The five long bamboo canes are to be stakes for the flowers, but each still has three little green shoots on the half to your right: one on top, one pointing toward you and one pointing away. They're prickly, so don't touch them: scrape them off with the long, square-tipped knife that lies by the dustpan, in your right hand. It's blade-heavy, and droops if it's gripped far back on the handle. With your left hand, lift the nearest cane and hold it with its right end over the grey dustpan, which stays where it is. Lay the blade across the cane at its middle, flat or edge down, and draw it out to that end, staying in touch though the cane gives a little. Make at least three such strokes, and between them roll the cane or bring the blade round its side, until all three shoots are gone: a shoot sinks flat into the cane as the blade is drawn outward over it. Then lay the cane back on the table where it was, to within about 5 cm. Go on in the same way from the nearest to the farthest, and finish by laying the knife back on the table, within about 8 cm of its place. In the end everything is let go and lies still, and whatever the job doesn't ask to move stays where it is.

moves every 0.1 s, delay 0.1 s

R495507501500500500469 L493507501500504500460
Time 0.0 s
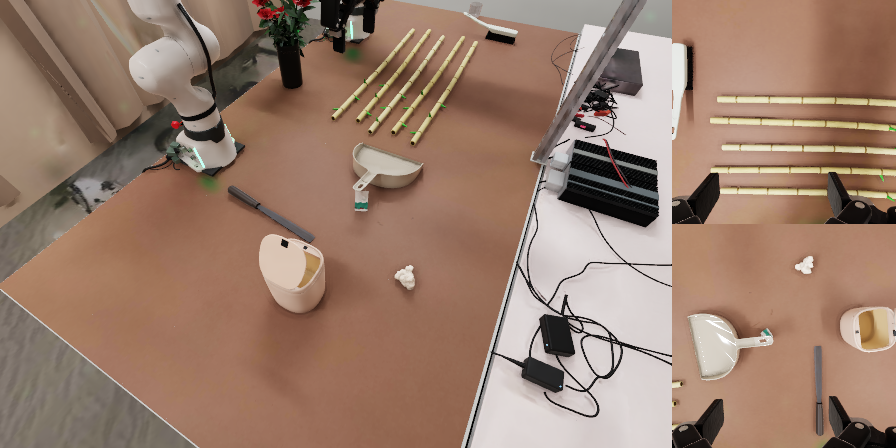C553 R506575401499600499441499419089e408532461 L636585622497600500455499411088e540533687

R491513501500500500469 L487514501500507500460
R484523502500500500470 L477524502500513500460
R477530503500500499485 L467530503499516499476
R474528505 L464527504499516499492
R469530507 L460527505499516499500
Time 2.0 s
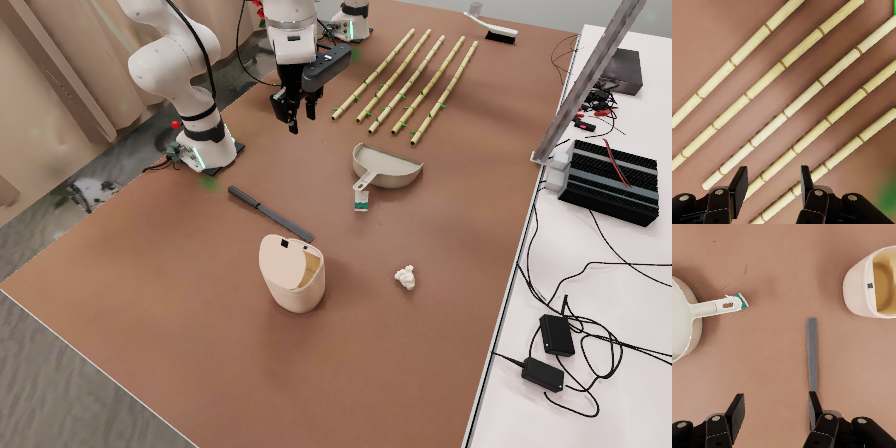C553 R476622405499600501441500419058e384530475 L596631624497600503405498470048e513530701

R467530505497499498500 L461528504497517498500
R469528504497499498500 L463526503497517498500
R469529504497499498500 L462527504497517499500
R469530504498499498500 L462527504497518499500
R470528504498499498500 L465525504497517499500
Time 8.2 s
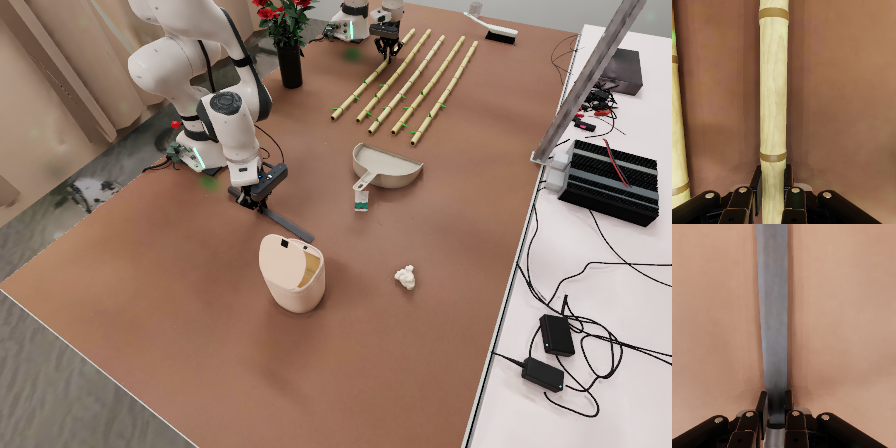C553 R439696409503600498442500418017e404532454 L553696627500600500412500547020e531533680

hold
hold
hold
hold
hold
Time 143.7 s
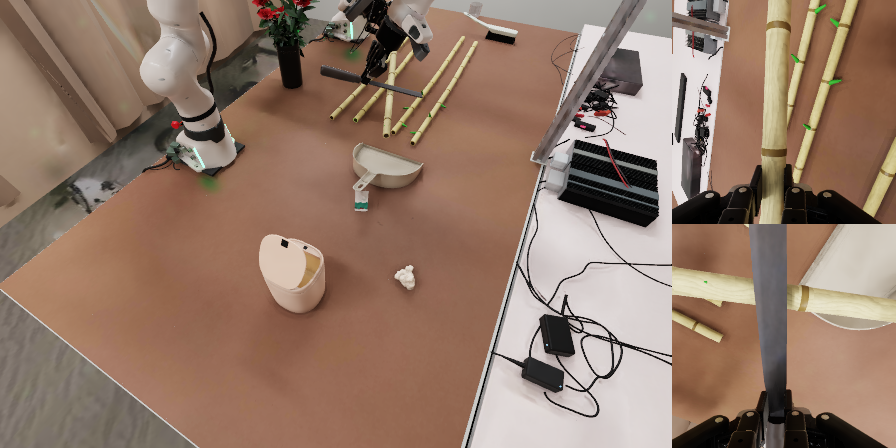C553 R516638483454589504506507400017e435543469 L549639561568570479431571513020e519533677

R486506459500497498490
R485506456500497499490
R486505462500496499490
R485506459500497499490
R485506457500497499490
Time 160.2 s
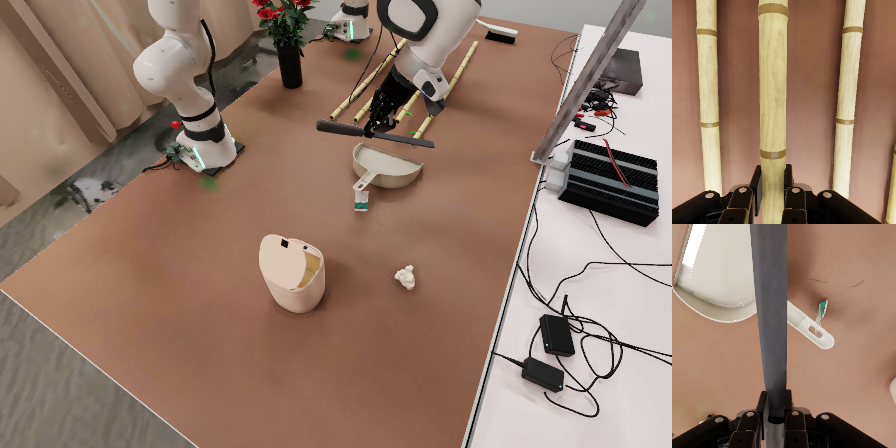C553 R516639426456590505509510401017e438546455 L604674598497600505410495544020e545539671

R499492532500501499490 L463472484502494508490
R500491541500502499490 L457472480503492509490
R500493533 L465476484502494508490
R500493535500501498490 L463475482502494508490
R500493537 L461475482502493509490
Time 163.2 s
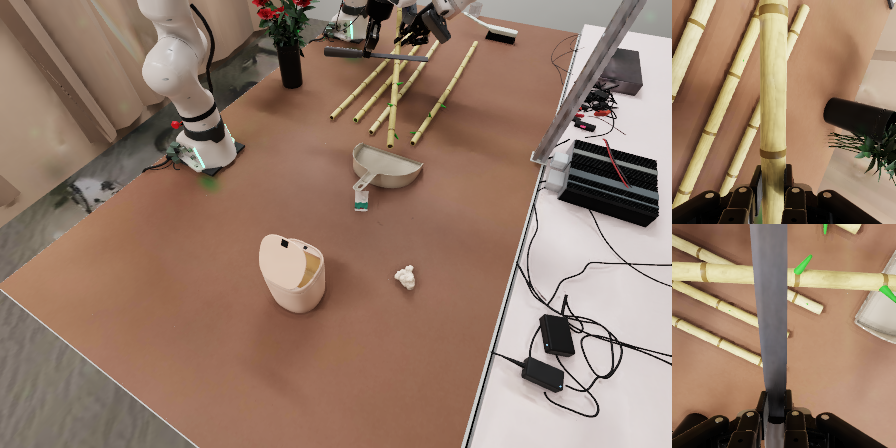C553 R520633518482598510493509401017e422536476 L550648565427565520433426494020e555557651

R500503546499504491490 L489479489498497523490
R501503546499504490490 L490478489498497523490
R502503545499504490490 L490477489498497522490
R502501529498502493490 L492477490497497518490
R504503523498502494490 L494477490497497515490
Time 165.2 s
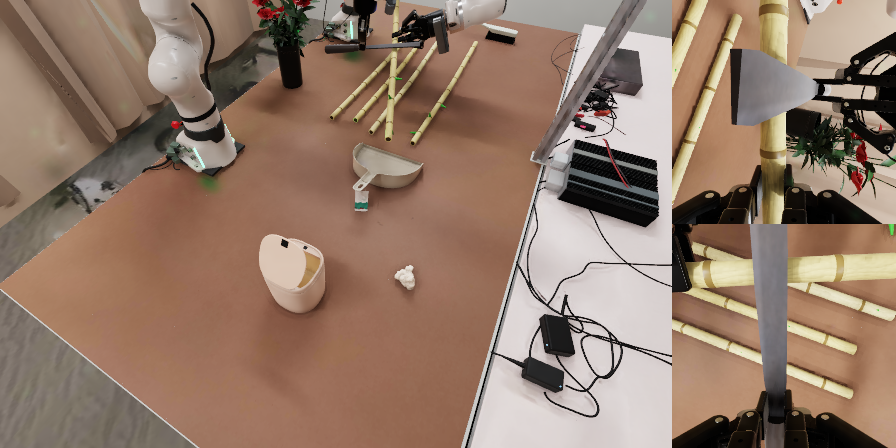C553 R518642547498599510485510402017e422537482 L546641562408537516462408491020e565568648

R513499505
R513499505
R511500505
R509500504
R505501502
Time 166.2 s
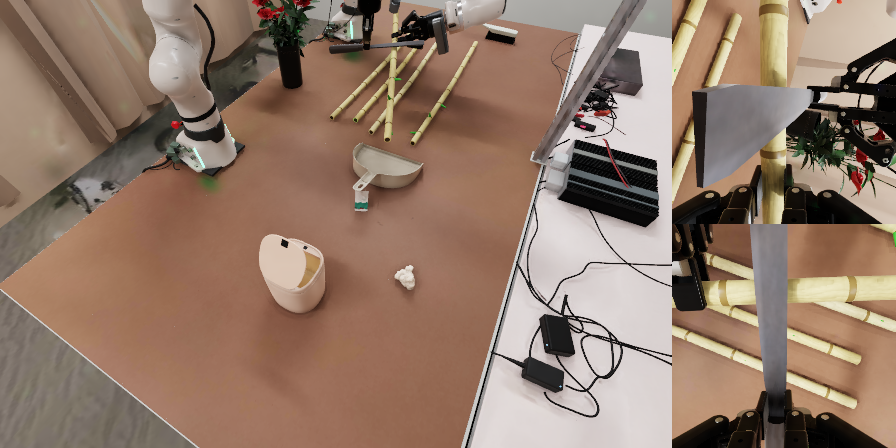C553 R522642549499600509487509401017e425538483 L546641562408537516462408490020e565568647

R497498498
R498498498
R498498498
R498498499
R498498499
R499503494
R499508490501499499490
R497511476500499499490
R494513465499499499490
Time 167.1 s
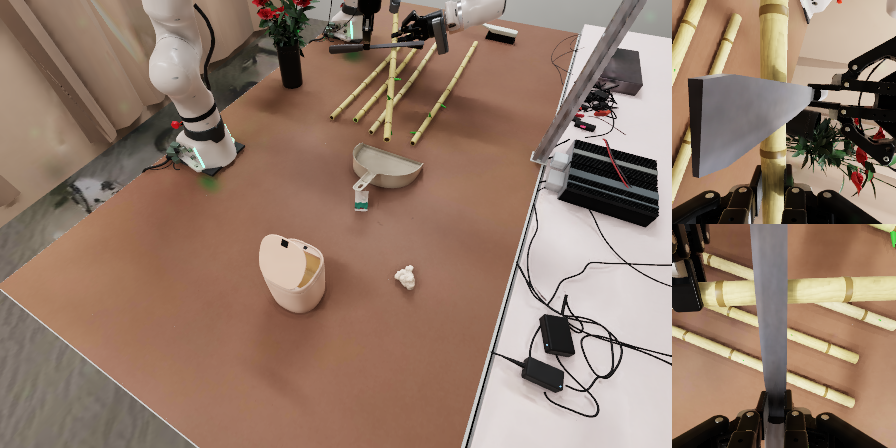C553 R522643547499600509486508401017e425538483 L546641562408537516462408491020e565568647

R492512454498499499490
R490511449
R490509457
R489509457499498499490
R488509457499498499490
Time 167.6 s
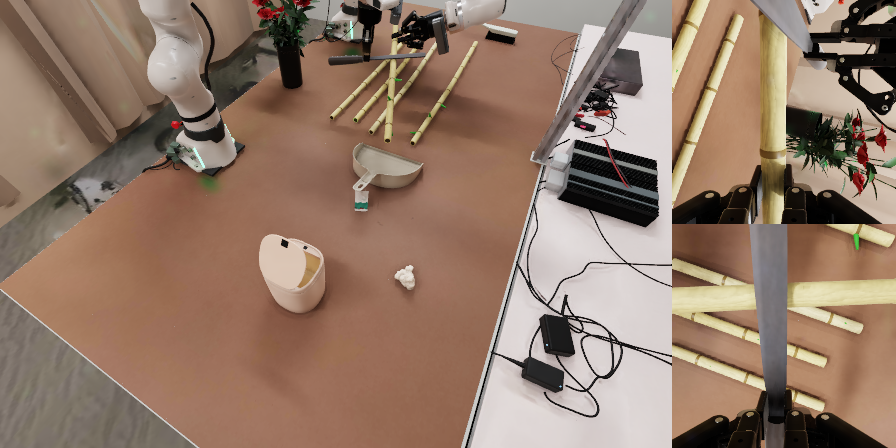C553 R521646531498600505485505401017e421536480 L546641561409537516461408490020e565568647

R489508465
R490509461499498499490
R490510458499499499490
R491509464
R490510460499498499490
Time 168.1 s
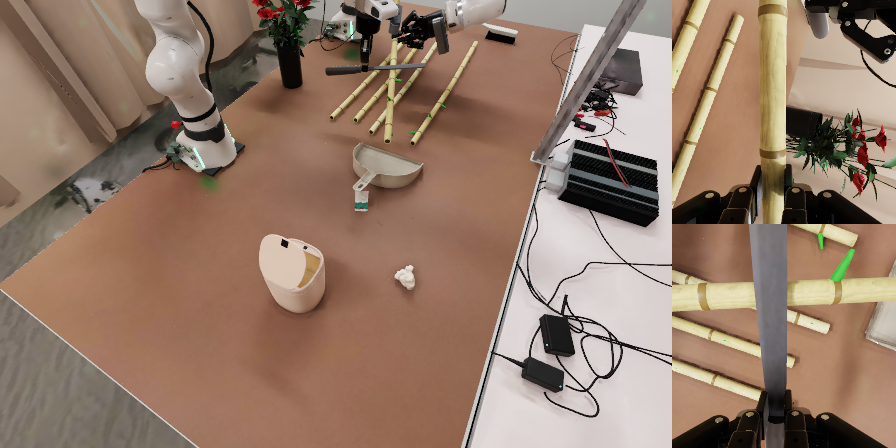C553 R519648518497600502484502401017e418534478 L546641561409537516461408490020e565568647

R490510457498498498490
R490509463498498498490
R490510460499498498490
R489511457499497498490
R491510463499497498490
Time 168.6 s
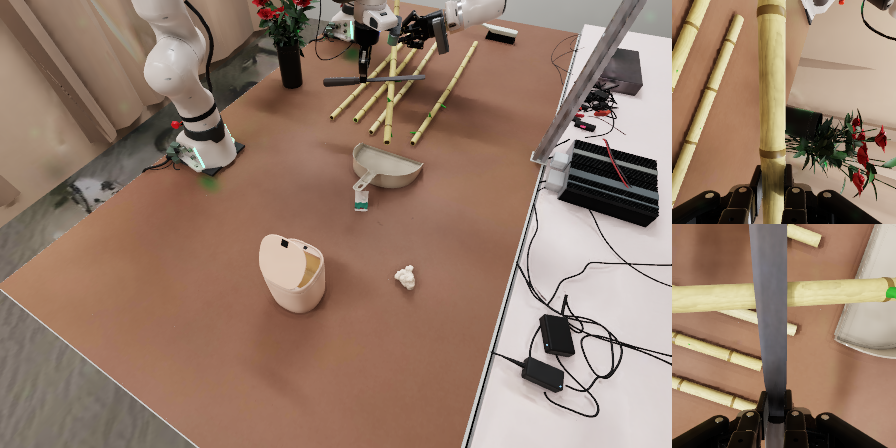C553 R518650504497600500484499401017e415533476 L546641561409537516461408490020e565568647

R490511459
R490511457
R491509463501497498490
R490510460
R489511458
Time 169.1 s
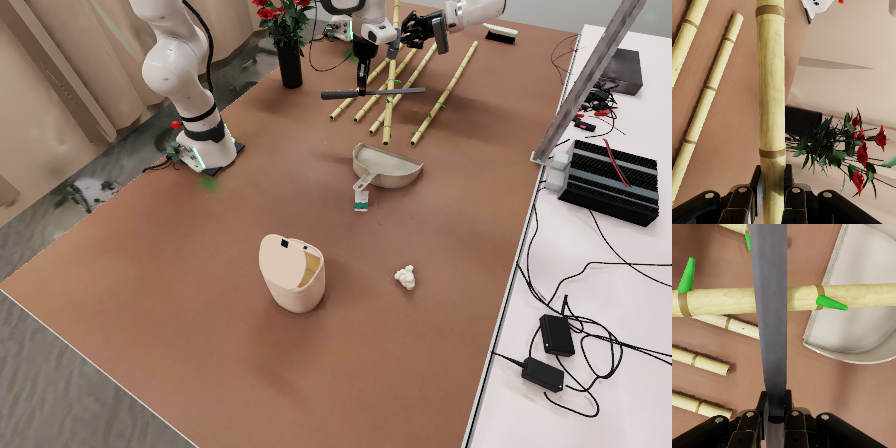C553 R516653491497600499484499401017e413533474 L546641562409537516461408490020e565568647

R490510466
R489511463
R489511461
R490510467
R490512463
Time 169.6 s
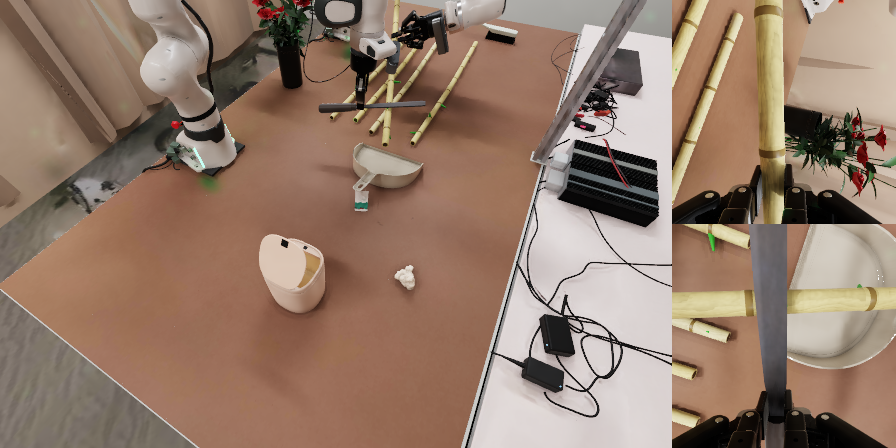C553 R514656475497600499485499401017e412532472 L546642562409537516461408490021e565568647

R490513461
R490512467
R490514464
R490516461
R492515467
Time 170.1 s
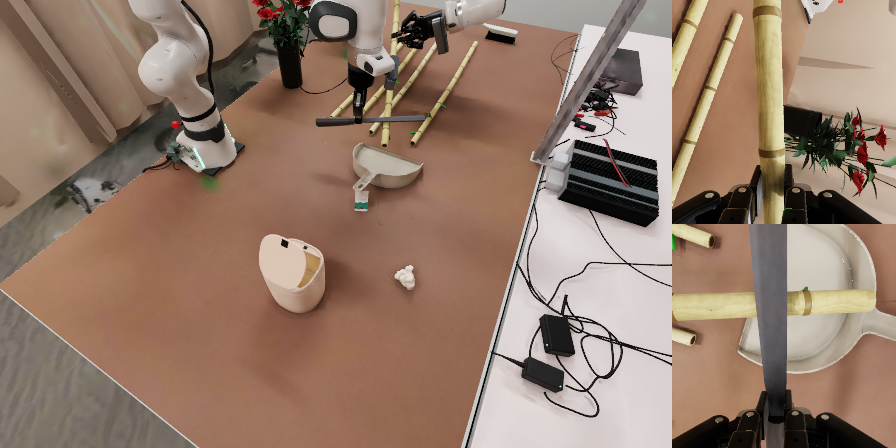C553 R512659462497600500485499401017e412532469 L546641562409537516461408491020e565568647

R492517464
R493519462
R495518468
R495521464
R495523461
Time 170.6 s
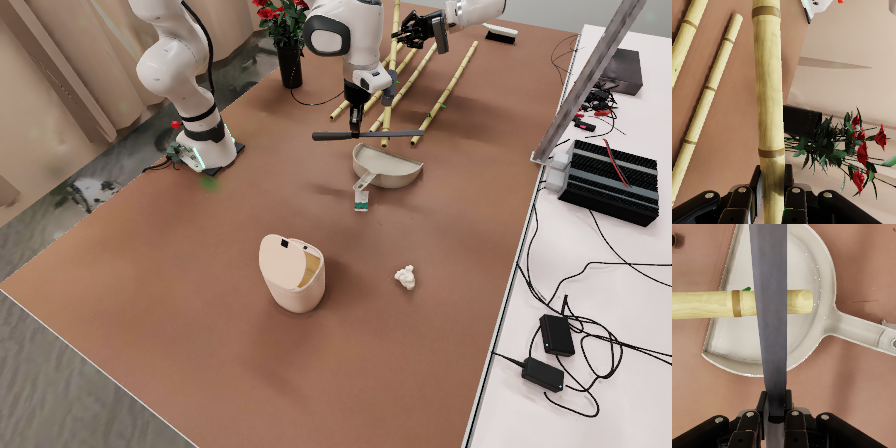C553 R510662449498600500484500401017e412532467 L546641562409537516461408491021e565568647

R495522465
R495522461
R494521458
R495519459
R497501466501497501490 L500499499499500499490
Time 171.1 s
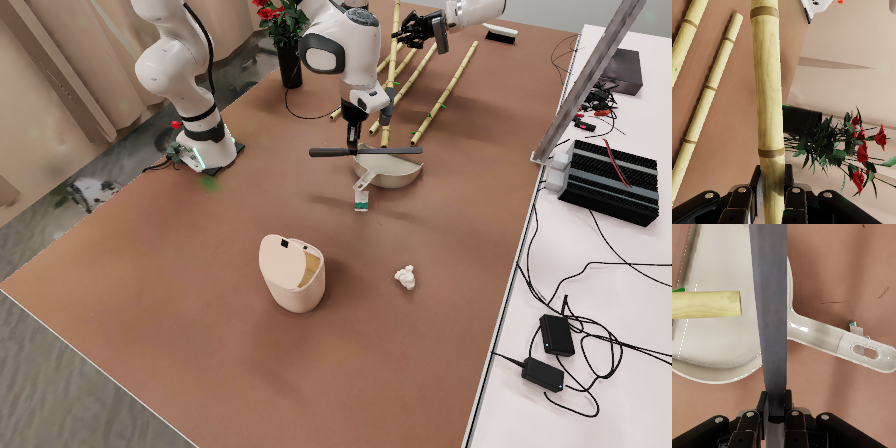C553 R508667436498600500484500401017e415533464 L546641562409537516461408491021e565568648

R499483474502496503490 L500499500499500498490
R502473483502496503490 L500499500499500497490
R503463491503495504490 L500500500498500496490
R501457496503495504490 L500501500498500494490
R499453499503494504490 L500501500498500493490
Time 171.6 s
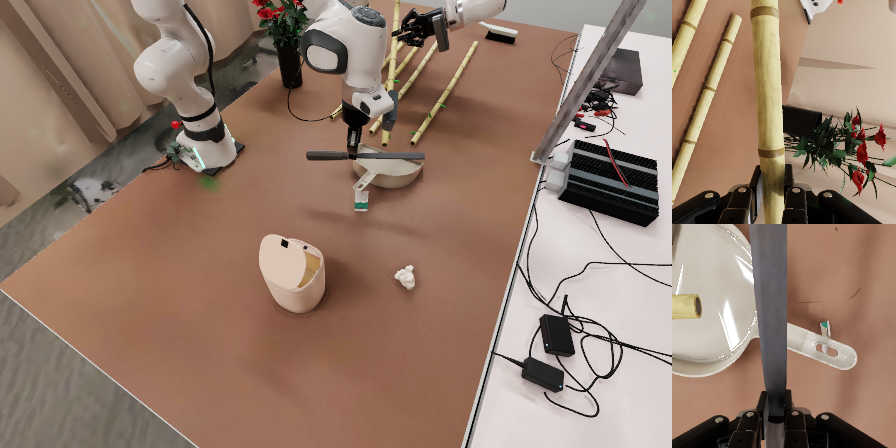C553 R508658428493600502486501401017e414533462 L546640562409539515460409492021e564566648

R498463500503495502490 L500502501499500494490
R498462500503495502490 L500503502498501492490
R498462501504495503490 L500504502498501491490
R498458501505495504490 L500504502498502489490
R500466500504496503490 L500504502498502490490
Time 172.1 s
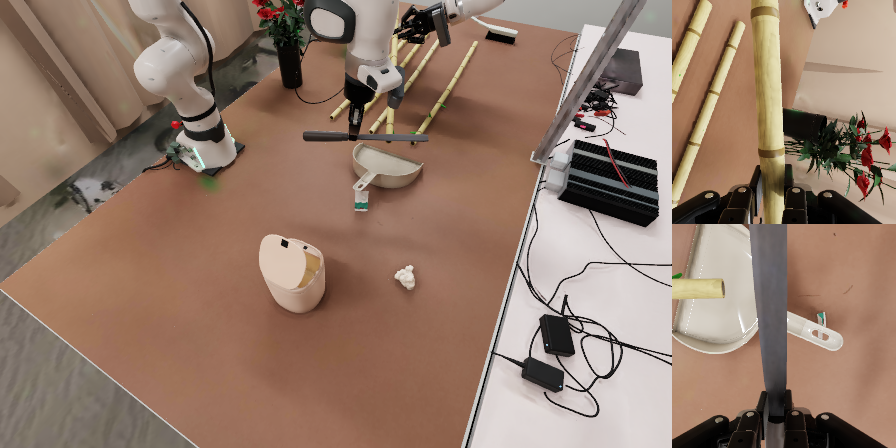C553 R507642429488599504489503401017e410532464 L546638561411544513455411494021e562562650

R502465504505495503490 L500504502498502490490
R502464508505495503490 L500504502498502489490
R503460512506494504490 L501504502498502488490
R504469512505495503490 L501504502498501490490
R507476524506495503490 L501503502498501490490
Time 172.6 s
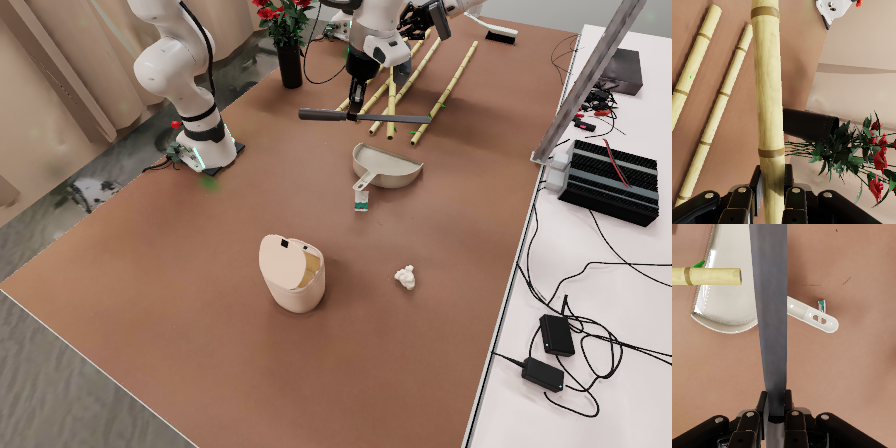C553 R506627430482598506492505400017e410532464 L546637561416553512447415496021e559557653

R508484535507495504490 L502504502497501489490
R509487546507495505490 L503504502497502488490
R510492539507496503490 L503504502498502490490
R513497542506497503490 L502503502498502490490
R513500544507498504490 L503503501498501490490
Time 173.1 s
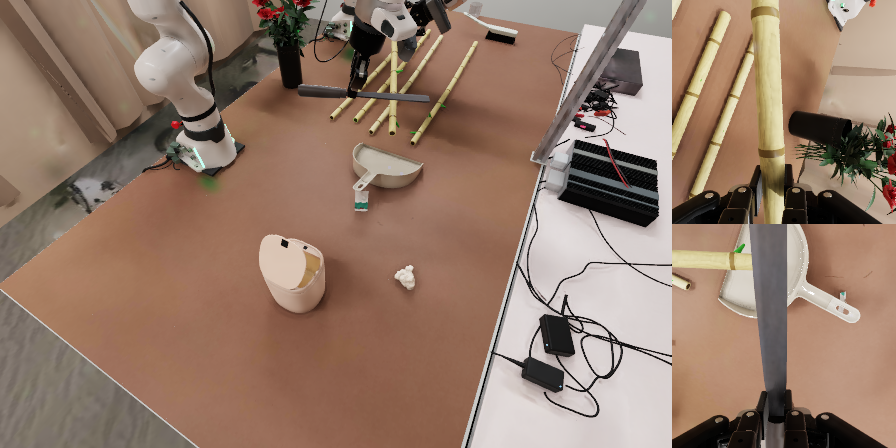C553 R507620441476597508498508400017e410532466 L546636562421560511440420499021e555553655

R514502549507498505490 L503503501498501489490
R514504541507498504490 L503503501498501491490
R515504543507498504490 L503503501499502491490
R514504545507498504490 L504503501499502491490
R514503550507498505490 L504504500498502491490
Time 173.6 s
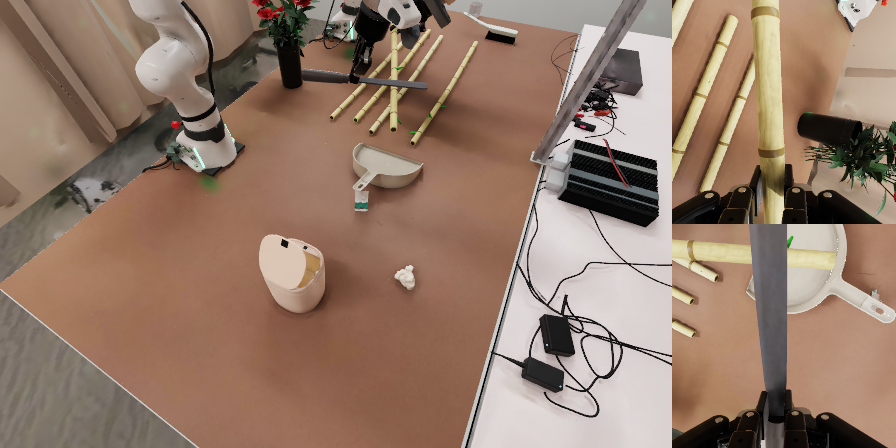C553 R508619456471595511500511401017e413533467 L545635562425566509434425501021e552549658

R513503542507499504490 L504504499499501492490
R514502544507499504490 L504504500499501493490
R514502546507498505490 L504503500499501494490
R514501551508498506490 L504503500499501494490
R514502544507499505490 L504504499499501494490
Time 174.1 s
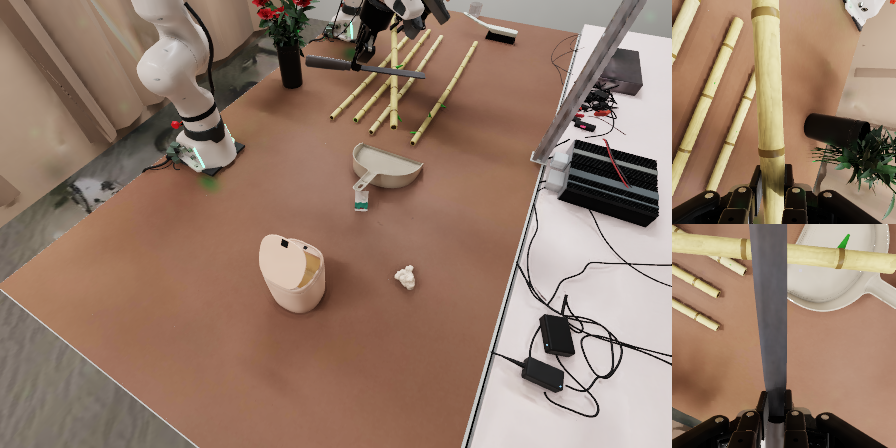C553 R509618471466593512503514401017e417534468 L545635562428569508431427502021e550547659

R514503545507499505490 L504504499500501494490
R514503547507498505490 L504504499500501495490
R514502552508498506490 L504504499500501496490
R513502544507499505490 L504503499500501497490
R513502546508499505490 L503502499
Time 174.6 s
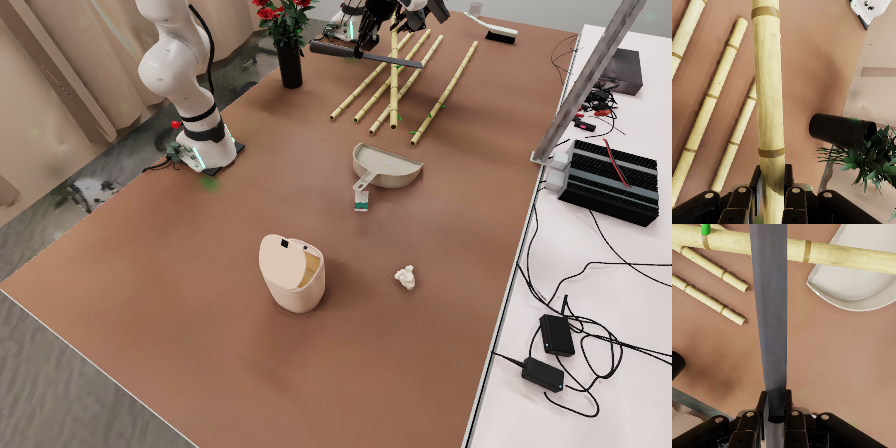C553 R511617484461591514505517402017e422536470 L546636562430571508429430502021e549547659

R513501547508499505490 L503501499
R513500552508498506490 L502500499
R513501544507499505490
R513502547507499505490
R512503549508499506490
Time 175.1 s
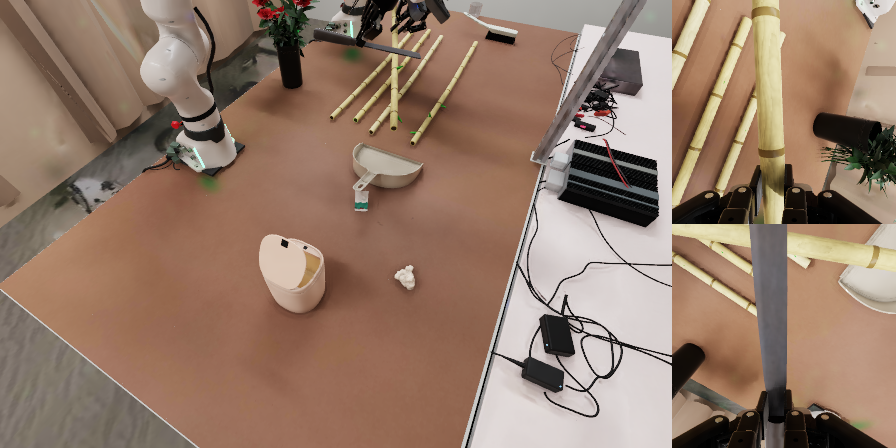C553 R513616500456589515507520402017e429539472 L546636562431572509428431502021e549547659

R512503554508499506490
R511504544507499505490
R510506545507500504490
R509508548507500504490
R507508548507501504490
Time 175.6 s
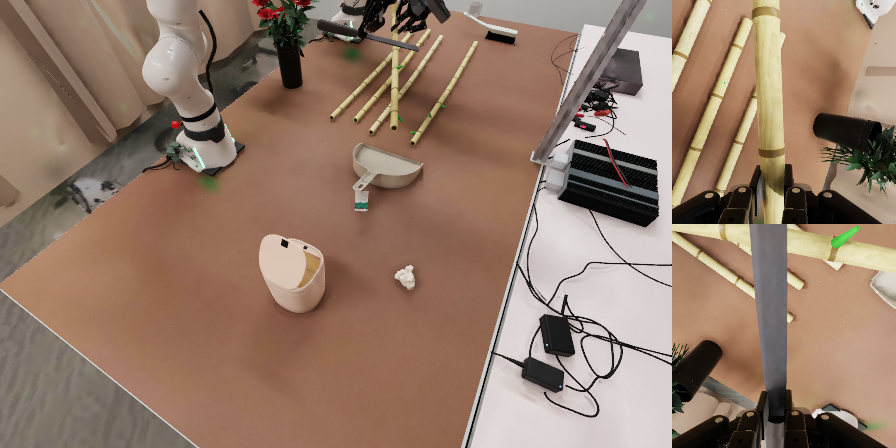C553 R515617514453587516508523403017e435543475 L547636562431572508428431503021e549547659

R507509549506501503490
R507510546506501503490
R507510542506501502490
R508510537506501501490
R508509532506502501490
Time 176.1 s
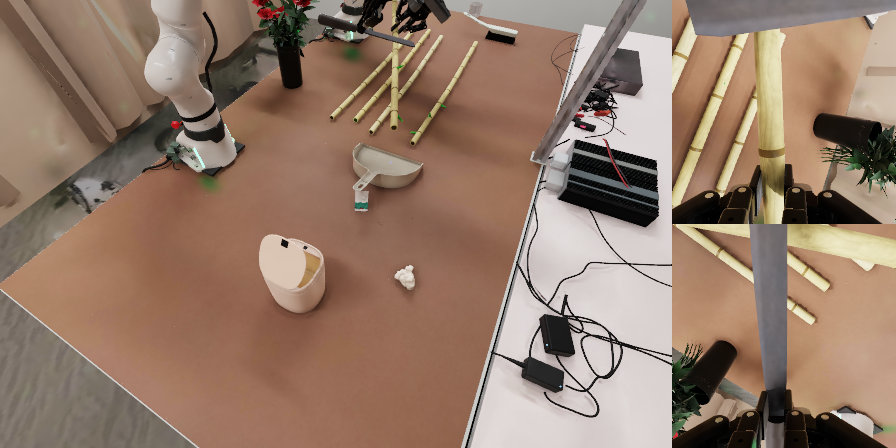C553 R514619527451586516509523403017e438545478 L547636562431572508428431503021e549547659

R508507528506502501490
R507506525506502502490
R507506524506502502490
R507506523506502502490
R507507523506502501490
